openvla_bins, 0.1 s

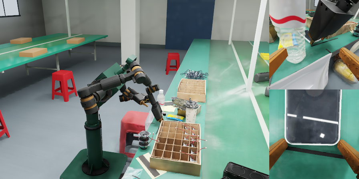R 215 253 1868, 42 88 25, -16 34 -93, 72. L 128 127 1982, 61 47 -64, -76 12 -63, 72. Base. Camera 897, 0 -94 -34

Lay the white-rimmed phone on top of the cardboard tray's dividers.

128 128 127 127 127 128 235 128 128 128 128 128 128 255 128 128 128
